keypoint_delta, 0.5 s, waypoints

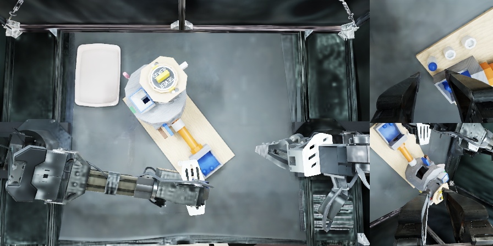R 170 494 -3, -68 73 0, -72 -67 -18, 18. L 47 792 -110, 2 100 0, -14 1 99, 37. Camera 846, 2 99 10, 100 -2 0

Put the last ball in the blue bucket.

R500500500503503500497497499 L500511502494500506496501497
